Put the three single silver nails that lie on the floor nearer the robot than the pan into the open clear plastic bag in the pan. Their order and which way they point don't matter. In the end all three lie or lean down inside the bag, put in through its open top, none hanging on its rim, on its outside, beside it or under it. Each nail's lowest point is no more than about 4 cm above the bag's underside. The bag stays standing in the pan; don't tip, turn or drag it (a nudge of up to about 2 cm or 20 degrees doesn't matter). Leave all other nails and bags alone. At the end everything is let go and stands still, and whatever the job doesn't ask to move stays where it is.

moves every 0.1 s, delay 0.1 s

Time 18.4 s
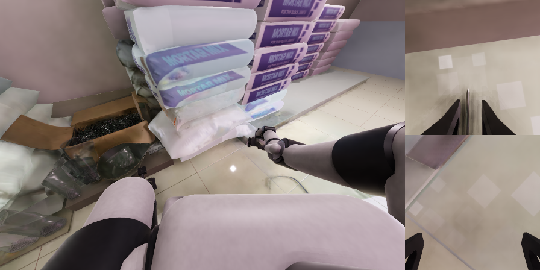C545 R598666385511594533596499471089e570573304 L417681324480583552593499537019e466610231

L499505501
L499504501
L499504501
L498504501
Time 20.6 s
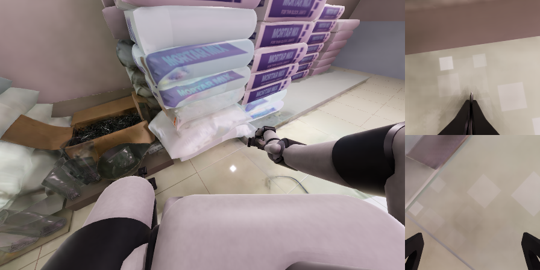C545 R598666385511594533596499471089e570573304 L417682324479583552593500537002e465610232

hold
L501487498
L502473496
L507461485
L512458476
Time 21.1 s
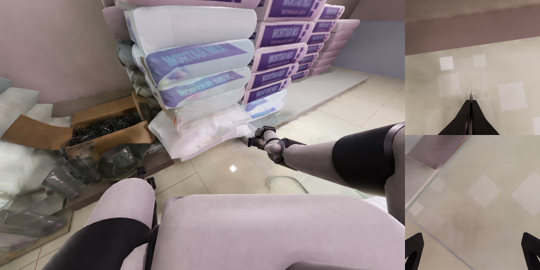C545 R598666385511594533596499471089e570573304 L418675323479582553593500537002e466609229

L505457475498498500499
L495456481498496499498
L484451495500494500499
L479451503501494500499
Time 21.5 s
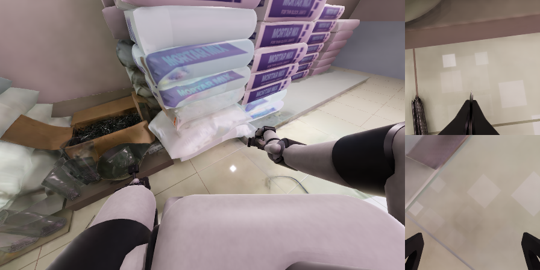C545 R598666385511594533596499471089e570573304 L417657314477583550592501540002e468608222

L474455513502493500499
L471456520503493501498
L473468526504494501499
L475480528504494501499
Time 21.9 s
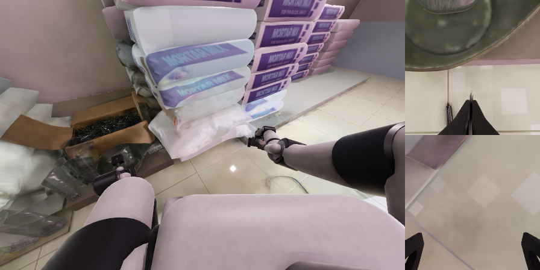C545 R598666385511594533596499471089e570573304 L406639319470581550587502548002e465609232

L475489524503494501499
L474491524503494502499e485497526
L472492526503494504499e486496526
L473494528504494503498
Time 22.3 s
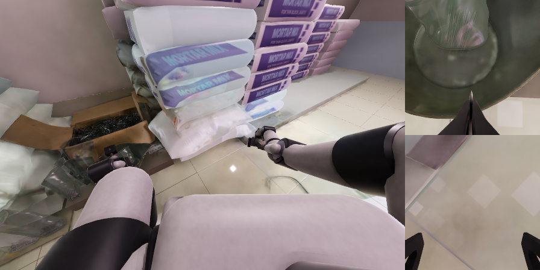C545 R598666385511594533596499471089e570573304 L397635328466579552584500555002e460609243

L474492530504494504499
L474493530504494504499
L477493527503495503499
L484495518502497502499
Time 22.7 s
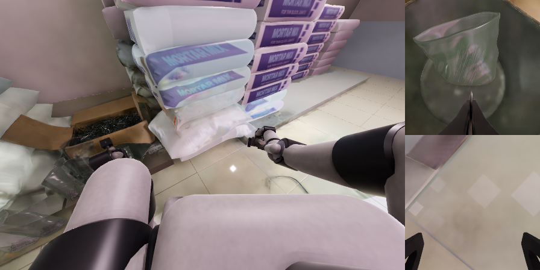C545 R598666385511594533596499471089e570573304 L386633339459574553579500561002e457606254

L487495515502497502499
L486497513501497502499
L487497513501497502499
L489496512501498502499e503497517
